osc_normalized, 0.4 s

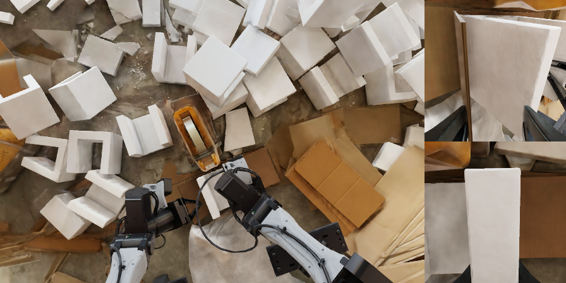R 221 -107 94, 24 2 -97, 7 -100 -1, 19. L 211 42 118, 1 -70 -71, 11 -71 70, 46. Camera 301 -51 970, 7 -3 -100, -33 -94 0

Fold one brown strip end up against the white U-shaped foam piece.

[0.000, 0.000, 0.000, 0.000, 0.000, 0.000, 1.00, 0.006, -0.186, 0.010, 0.045, -0.007, -0.029, 0.07]
